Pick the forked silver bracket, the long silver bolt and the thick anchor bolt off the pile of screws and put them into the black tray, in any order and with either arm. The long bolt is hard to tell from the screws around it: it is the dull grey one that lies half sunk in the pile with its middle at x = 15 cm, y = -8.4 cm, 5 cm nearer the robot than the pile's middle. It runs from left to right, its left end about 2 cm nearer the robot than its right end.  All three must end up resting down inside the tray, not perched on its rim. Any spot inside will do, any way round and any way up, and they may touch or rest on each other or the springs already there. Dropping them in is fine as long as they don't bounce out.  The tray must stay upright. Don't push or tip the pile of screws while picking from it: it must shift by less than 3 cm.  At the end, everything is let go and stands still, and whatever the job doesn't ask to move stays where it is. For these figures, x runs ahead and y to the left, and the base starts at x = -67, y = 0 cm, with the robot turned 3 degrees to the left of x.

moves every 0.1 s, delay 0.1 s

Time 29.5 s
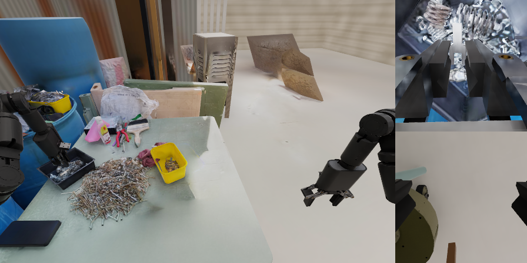C536 R608638336503600502600497499079e631602294 L349641389488598517524520405014e386575313 E500536

L500501500500500500526
L500499500500500500523
L500500500500500500506
hold
hold
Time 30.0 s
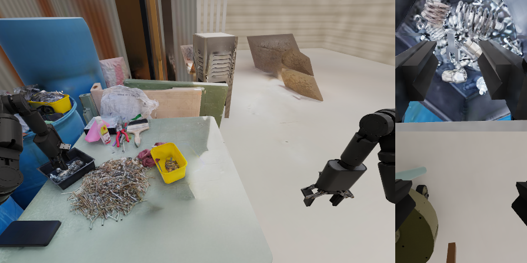C536 R608638336503600502600497499079e630602294 L348640389487598518525520405037e386575313 E500536

hold
L500492500
L500484500
L504473498500500500540
L507465497500500500540
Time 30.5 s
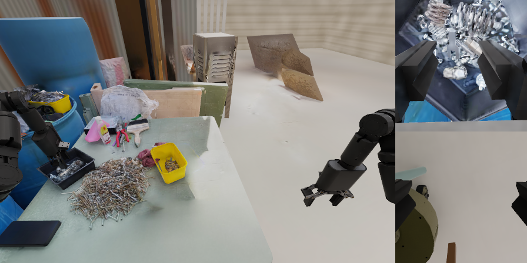C536 R608638336503600502600497499079e630602294 L349633388488598517525520405057e388572314 E500536

L514462495500500500529
L519463492500500500510
L523464491
L523465490
L513480494
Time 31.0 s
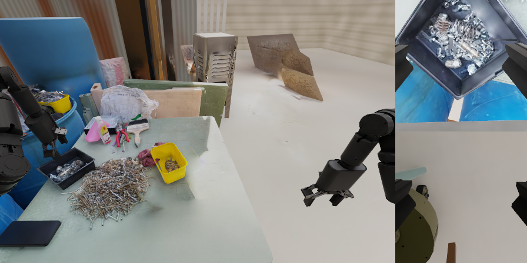C536 R608638336503600502600497499079e631602294 L359614384488598517525520405077e393567315 E500536

L503495499
hold
hold
hold
hold
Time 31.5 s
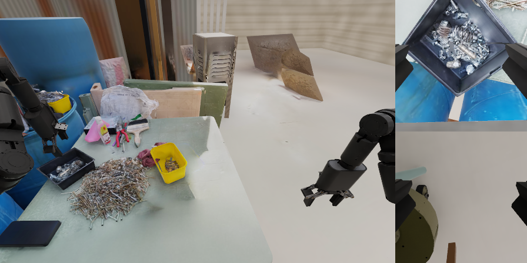C536 R608638336503600502600497499079e630602294 L360613385488598518524520405077e395566316 E500536

hold
hold
hold
hold
hold
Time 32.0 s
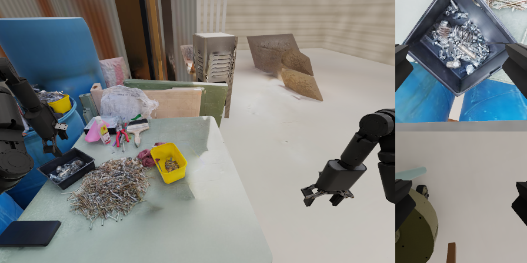C536 R608638336503600502600497499079e630602294 L360613385488598518524520405077e395566316 E500536

hold
hold
hold
hold
hold
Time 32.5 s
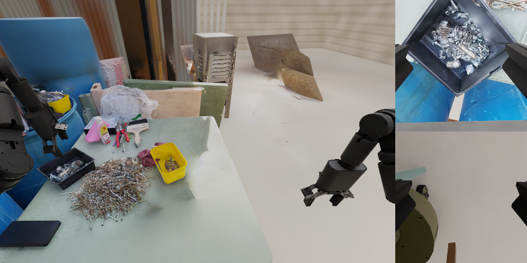C536 R608638336503600502600497499079e630602294 L360613384488598518524520405077e395566316 E500536

done
